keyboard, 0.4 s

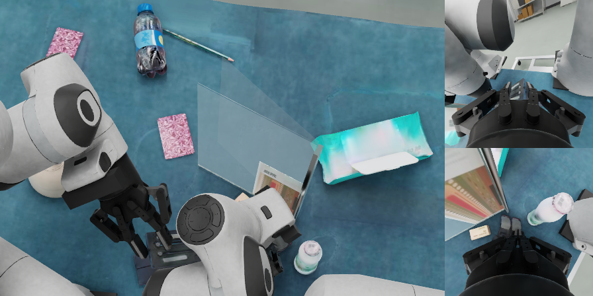R 83 1188 264, 34 94 9, 49 -9 -87, 1. L -112 1078 248, 45 59 -67, -88 40 -23, 36. Camera 1219, 0 93 36, 100 0 0

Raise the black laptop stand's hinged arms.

R> x1 L> d15 r20 w4
